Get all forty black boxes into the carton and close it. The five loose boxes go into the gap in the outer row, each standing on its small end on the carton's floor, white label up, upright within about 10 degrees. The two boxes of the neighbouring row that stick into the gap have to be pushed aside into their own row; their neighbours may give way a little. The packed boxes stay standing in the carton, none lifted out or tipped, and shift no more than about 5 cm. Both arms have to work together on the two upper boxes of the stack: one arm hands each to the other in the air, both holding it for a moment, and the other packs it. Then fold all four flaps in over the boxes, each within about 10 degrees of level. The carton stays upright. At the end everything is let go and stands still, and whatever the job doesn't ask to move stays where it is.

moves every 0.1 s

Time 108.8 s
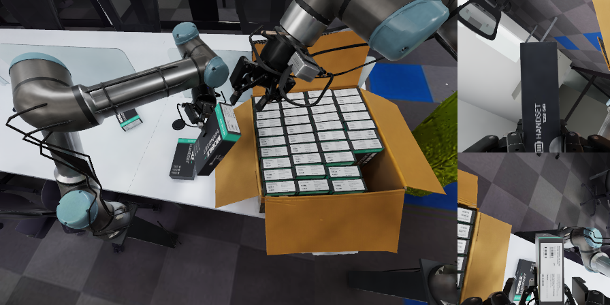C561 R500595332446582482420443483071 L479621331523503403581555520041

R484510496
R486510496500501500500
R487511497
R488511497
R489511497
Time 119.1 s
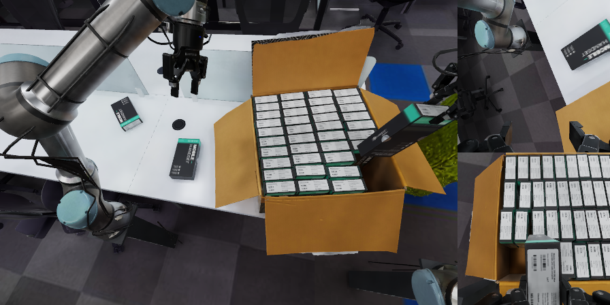C561 R614609332476597499496500600041 L461603353477581446549558566072

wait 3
L500502500
L502508502502500500500
L506517504503499500500
L510529507505498500500
L514542510508497500500
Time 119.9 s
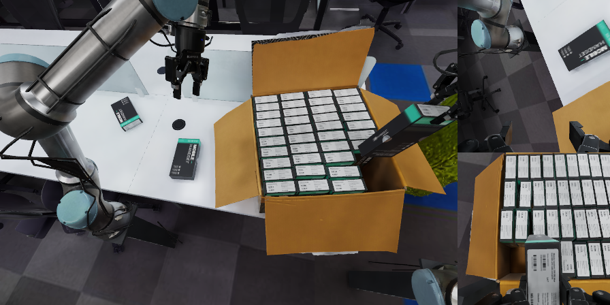C561 R614609332476597499496500600041 L462607354477582448548556567072

L516554512510496501500
L518566514512495501500
L518576515514493501500
L517585515515492500500
L514592514516491500500
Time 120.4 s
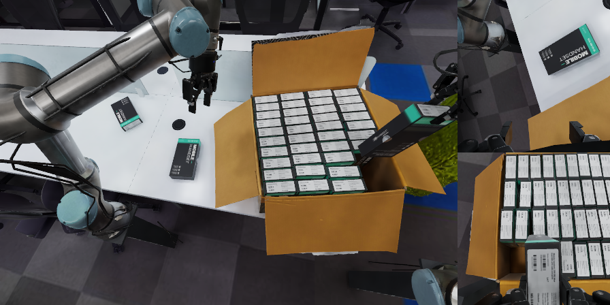C561 R614609332476597499496500600041 L467626358479588457543547577072

L510598512517490499500
L505602511518489498500
L500604508518488498500
L494604506518487497500
L488602504518486496500
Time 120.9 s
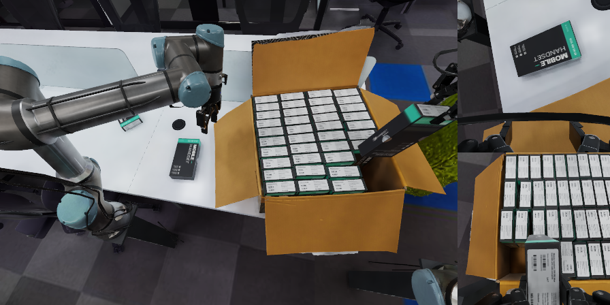C561 R614609332476597499495500600041 L469657362485595472534532589072

L482599501518486496500
L476594499517486495500
L471587498516486494500
L468579496515487494500
L466570495514487494500
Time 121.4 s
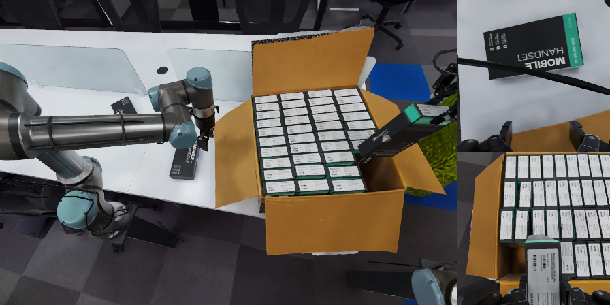C561 R614609332476597499495500600041 L462684362493599488522514597072

L465561495512488494500
L466552495511489495500
L469542495509491495500
L474533496507493496500
L481523496505495497500
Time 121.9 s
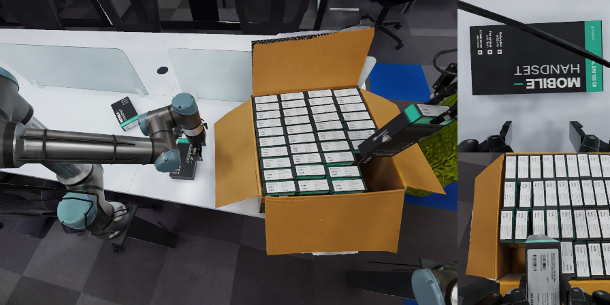C561 R614609332476597499496500600041 L452699360499600498511502599072

L488515497503497498500
L493509498
L496505499
L498502499
hold
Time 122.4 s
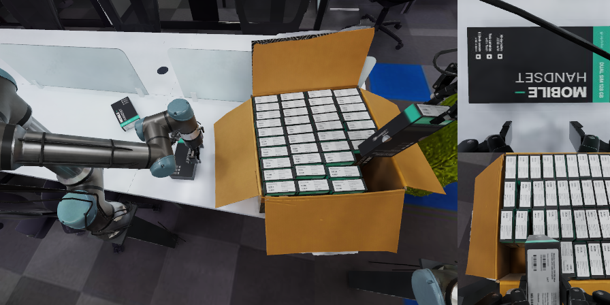C561 R614609332476597499496500600041 L450702360500600500509500600072

hold
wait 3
R501506500500501501490
R502511500
R504516500499502501490
R506520500
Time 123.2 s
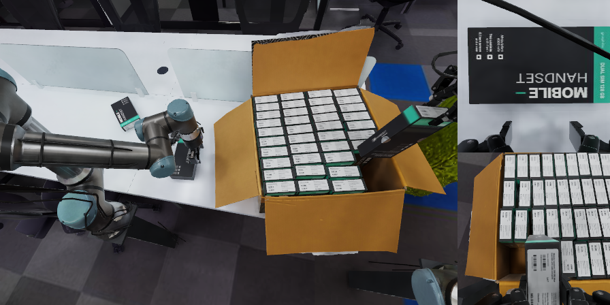C561 R615611332476597499496500600041 L450702360500600500509500600072

R506517500
R508518500
R509518500
R508514500
R508515500
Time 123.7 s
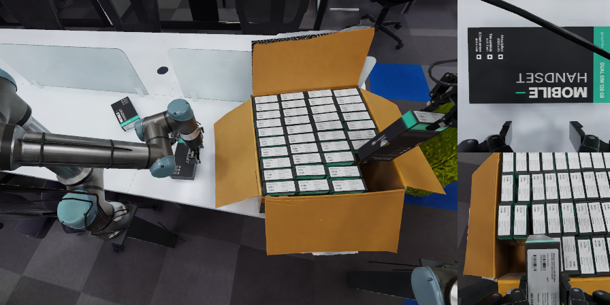C561 R617617332475597498497501600041 L450702360500600500509500600072

R509516500
R507513500
R507516500
R505518500500500499490
R499518500500500496490
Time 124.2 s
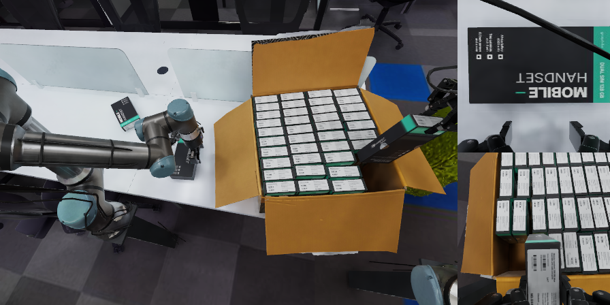C561 R619621332475597498497501600041 L450702360500600500509500600072

R494518499500500493490
R491515499500500492490
R488515499500500491490
R486515499500500491490
R487513500500500492490
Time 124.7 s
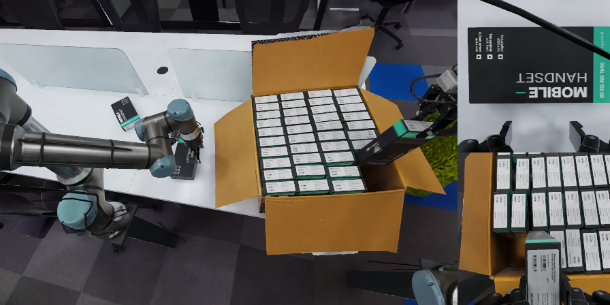C561 R616626332483599499497501600041 L450702360500600500509500600072

R487515500501500492490
R487517500501500492490
R488517500500500493490
R488519499500500494490
R488520499500500494490
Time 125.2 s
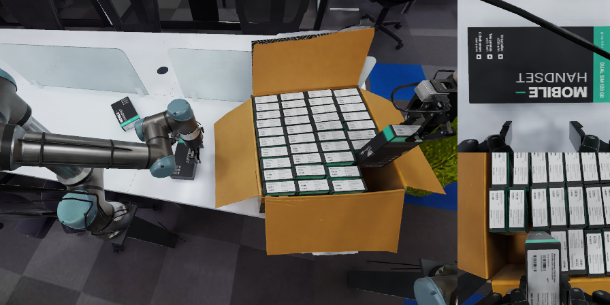C561 R613630332491600499498501600041 L450702360500600500509500600072

R489519499500500495490
R490521500500500495490
R491522500500500495490
R492521500500500496490
R493522501500499496490
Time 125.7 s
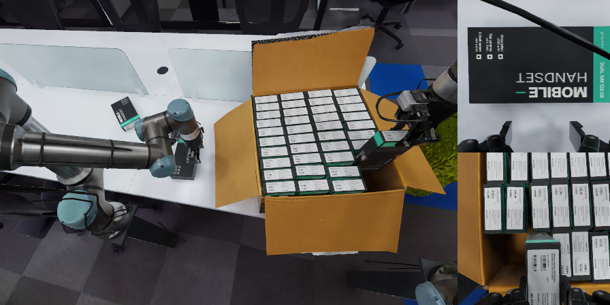C561 R610636332496600499498501600041 L450702360500600500509500600072

R495523501
R496522501
R497523502
R498524502
R498523502
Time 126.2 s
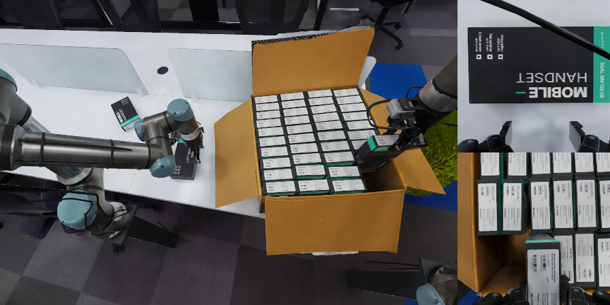C561 R609643332498600499497500600041 L450702360500600500509500600072

R499523502
R499524502
R499522502
R499523502
R499524502
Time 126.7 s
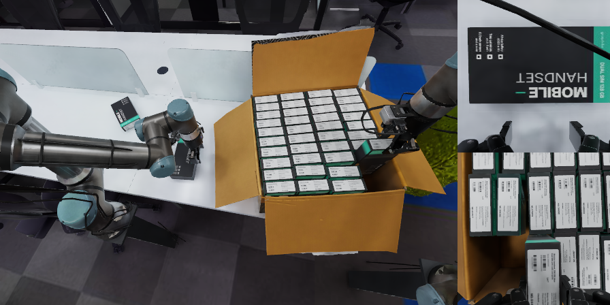C561 R608649333498600499497500600041 L450702360500600500509500600072

R499523502
R499523502
R499524502
R499522501500500499490
R499521501
